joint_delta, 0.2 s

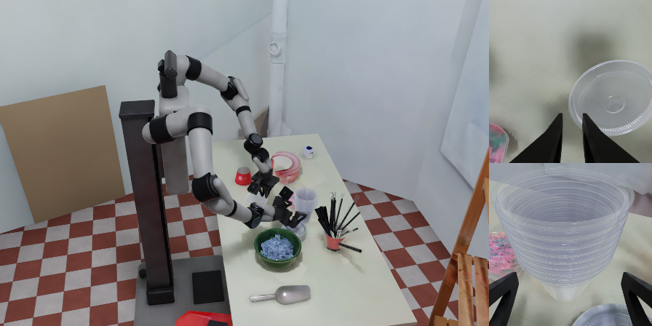R joints -21 63 -64 -96 47 -29 9, 452 -201 80, 86 42 -30, 44 -90 1, 89. L joints -58 14 -91 -95 -17 36 -60, 348 -56 53, -1 0 -100, -75 66 1, 17. Camera 63 -1591 1285, 11 82 -56, 99 -13 0

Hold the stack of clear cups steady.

R514488521508495506483501 L500500500500500500500501
